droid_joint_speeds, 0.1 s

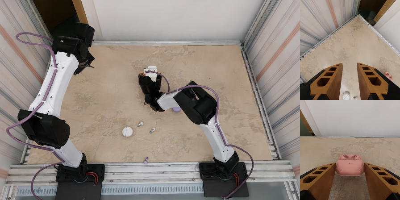R joints 44 133 73 37 41 15, 483 3 61, 96 0 -29, 0 -100 0, 60. L joints -12 95 104 -76 -26 -57, 370 300 281, 43 37 -82, 74 -67 9, 27. Camera -177 17 950, 49 -1 -87, -2 -100 1

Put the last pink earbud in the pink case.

[0.00, -0.02, -0.01, 0.00, -0.01, -0.01, 0.80, 0.00, 0.00, 0.00, 0.00, 0.00, 0.00, 0.71]
